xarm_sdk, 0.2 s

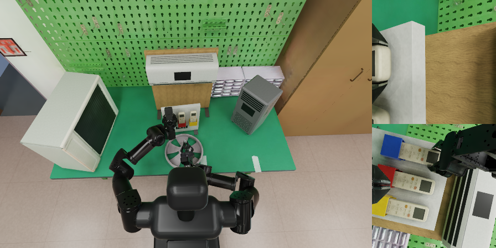R 479 1 214, 99 12 12, 9 -97 23, 0. L 648 115 277, 86 11 -50, 12 -99 -1, 46. Camera -94 -1 1394, 52 0 -86, 0 -100 0
right.set_servo_cartesian([479.2, 0.6, 214.3, 62.3, -74.9, 123.8])
right.set_gripper_position(0)
left.set_servo_cartesian([648.1, 114.8, 277.3, -178.6, -59.9, 5.5])
left.set_gripper_position(365)

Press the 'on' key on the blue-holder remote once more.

right.set_servo_cartesian([479.4, 0.6, 214.5, 62.3, -74.9, 123.7])
left.set_gripper_position(554)
